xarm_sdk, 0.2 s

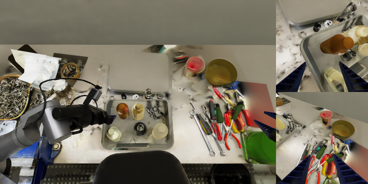R 247 -510 235, 70 42 -58, 51 -86 -1, 57. L 337 101 124, 30 -45 -84, -48 -83 28, 82. Camera 145 -24 866, 36 -3 -93, -8 -100 0
right.set_servo_cartesian([246.7, -510.4, 235.3, -179.1, -54.9, 29.6])
right.set_gripper_position(465)
left.set_servo_cartesian([337.3, 101.4, 123.6, 161.8, -28.0, -21.4])
left.set_gripper_position(673)

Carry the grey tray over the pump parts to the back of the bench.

right.set_gripper_position(461)
left.set_servo_cartesian([324.1, 123.7, 114.2, 155.0, -26.2, -5.8])
left.set_gripper_position(675)
